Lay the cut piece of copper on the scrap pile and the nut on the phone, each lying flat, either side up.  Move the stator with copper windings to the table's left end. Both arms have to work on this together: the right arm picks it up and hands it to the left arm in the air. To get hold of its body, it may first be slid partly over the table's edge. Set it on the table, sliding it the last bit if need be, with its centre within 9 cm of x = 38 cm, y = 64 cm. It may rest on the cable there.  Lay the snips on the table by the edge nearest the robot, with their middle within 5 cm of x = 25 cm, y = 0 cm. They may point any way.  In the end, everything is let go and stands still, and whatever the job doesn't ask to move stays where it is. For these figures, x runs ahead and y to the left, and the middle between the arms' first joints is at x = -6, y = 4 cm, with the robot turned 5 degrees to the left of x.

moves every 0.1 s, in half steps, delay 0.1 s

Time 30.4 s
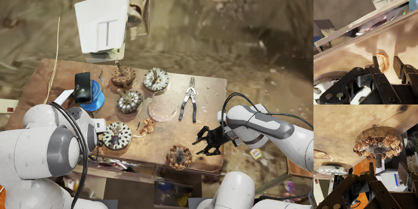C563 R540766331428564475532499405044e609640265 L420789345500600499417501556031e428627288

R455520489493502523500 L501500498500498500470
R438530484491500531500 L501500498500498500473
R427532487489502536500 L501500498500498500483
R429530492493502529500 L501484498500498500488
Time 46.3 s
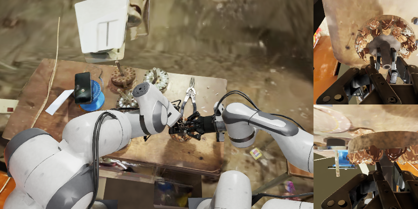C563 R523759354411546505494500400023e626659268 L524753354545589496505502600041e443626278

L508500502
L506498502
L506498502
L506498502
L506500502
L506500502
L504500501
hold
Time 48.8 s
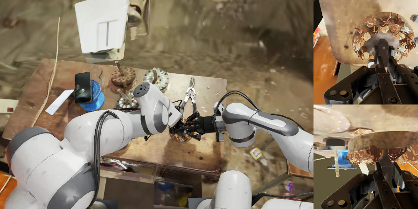C563 R523759354411545505494500400023e626659269 L525753354546589497507500600015e444626279

L499496498
L499496498
L499496498
L499496498
L499496498
L499496498
L499496498
L499496498
L499496498
L499496498
L499496498
L499496498
L499496498
L499496498
L499496498
L499496498
L499496498
R502500501500500500540 L499496498
R502500501500500500540 L499496498
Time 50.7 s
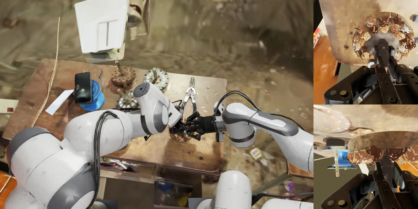C563 R523759354411545505494500400023e626659269 L525753354545589497507500600015e444626279

R502502501500500500540 L499498498
R505506497501502498540 L503494503
R502508492499500498540 L505492506
R500508487498500499539 L504490507
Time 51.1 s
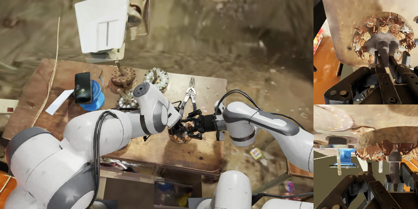C563 R524758356411545506493500400053e626660268 L525754353545589495508502600015e443626279

R496508484498498499531 L505490512
R497510482498498499522 L506488514504496499490
R501514482497498497513 L508484517505496497490
R504518480497498495505 L511482520505496497490
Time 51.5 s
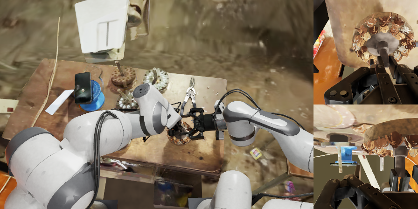C563 R523757357410543507493501400085e627660268 L524755351544590493509503600015e443626279

R506520479497498495500 L514478523505494497490
R506522479495498494500 L514478523506494495490
R506522479495498494500 L514478523506494495490
R506522479495498494500 L514478523506494495490
R506522479495498494500 L514478523506494495490
R506522479495498494500 L514478523506494495490
R506522479495498494500 L514478523506494495490
R508522479498498493500 L515480521505494497490
R508520481498498493500 L510484515505496497490
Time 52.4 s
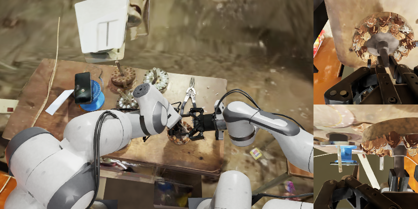C563 R522757356410543507493500400087e627661268 L524755352544589494508502600015e443626279

R527504487500498494500 L476488510
R547492491 L444490506
R564480494 L413490506
R557480496 L421490500
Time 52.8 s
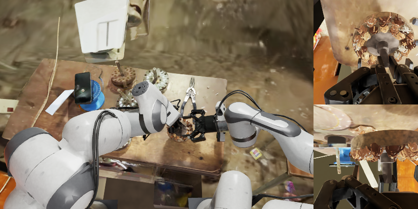C563 R525757355410543506493499400087e626659266 L522753355545589496506501600015e443626278

R548484506500502492500 L415480492
R534490512497504489500 L415468485
R527492516493506488500 L409460484
R519494514495504488500 L428464483501506498490
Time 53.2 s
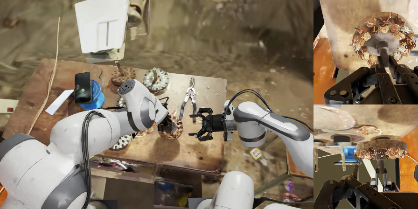C563 R532754356410544509489498401087e624656260 L511752357545589497504501600015e439624275

R517496513491508487500 L423458484500506500490
R514498515489512486500 L422454483500506500490
R514498517488516484500 L413448483500508500490
R511502514492514485500 L429458485500506500490
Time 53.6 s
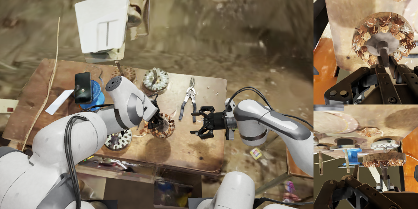C563 R534752358412547510486494401087e622654260 L501746357546589497504501600015e434623268

R509504513490516485500 L427454485502506501490
R507506512490518485500 L425452484502508501490
R506506514488522484500 L417446484500508500490
R505506510492516485500 L433456487500508500490
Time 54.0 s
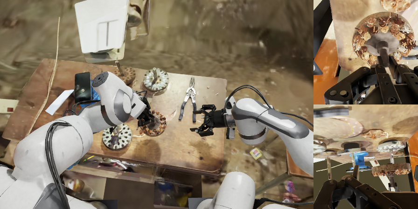C563 R534752360415551514478490403087e620650260 L491740357545589497504501600015e430622261

R507506510490516485500 L429456487500506500490
R509506513488518484500 L424456488500506500490
R509504517488522484500 L416454488500506500490
R507506512492516485500 L433462488500506500490
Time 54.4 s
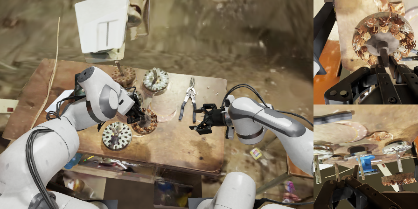C563 R535751362419556517470485406087e617647260 L481733357545589497503501600015e427622255

R506508514490516485500 L428466489502506499490
R508506517490518485500 L424470490501508498490
R508506521489522482500 L412472489500508500490
R508506517492516485500 L428478489500508500490
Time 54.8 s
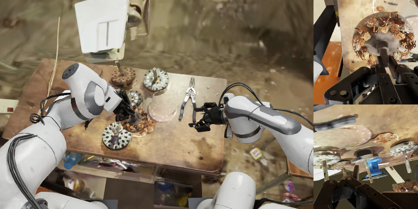C563 R535751364423560521462482410087e613644261 L470728358545589498503501600015e424623250

R508506515490518485500 L425482493500506500490
R509506517490518485500 L423486494501508498490
R508506521489522482500 L412490495501508498490
R508506517492516485500 L428492496500508500490
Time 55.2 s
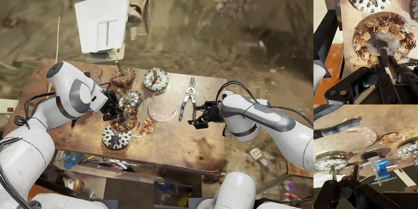C563 R535751367428565523453479414087e609640262 L459727357545589498503501600015e423623247

R508506517490516485500 L424492496500506500490
R509506519490518485500 L421490498498508499490
R512504524489522482500 L413490499499508498490
R510502522492518485500e443464517 L431490501499508498490
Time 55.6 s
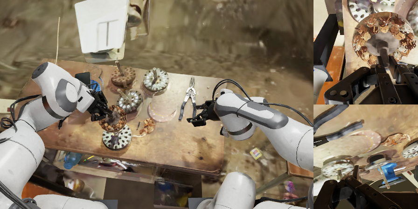C563 R535751369432569525446476419087e604637264 L447727357545589498503500600015e422623246

R512502524492518483500 L426492503498508499490
R513502527491518483500 L422496504498508499490
R514500531489520482500 L411500505498508499490
R513500527492516485500 L427502506496508499490
